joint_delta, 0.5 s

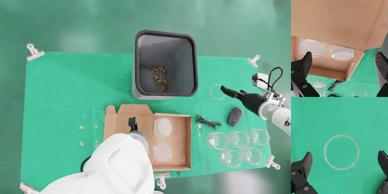R joints 137 -68 -177 64 -5 -8 85, 613 -387 105, 50 -9 -86, -21 -98 -1, 97. L joints -131 66 92 -75 79 81 117, 422 83 191, 4 -23 -97, 99 17 0, 97. Camera 459 197 850, 16 -22 -96, -6 -98 21

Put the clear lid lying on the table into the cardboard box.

R498491500494463492532500 L500500500500500500500501
